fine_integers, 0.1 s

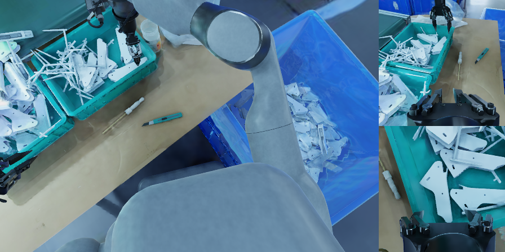R 577 52 76, -15 9 -98, 98 11 -14, 80. L 290 361 181, 51 -57 -64, -75 -67 0, 21. Camera 109 -25 857, 23 -6 -97, -23 -97 0
57737,5170,7600,-19873,-22055,518,8018,28999,36081,18065,23465,-10511,10986,2138

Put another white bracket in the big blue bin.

57501,5332,6549,-19885,-22053,499,4694,29006,36084,18043,23482,-10533,10972,2204
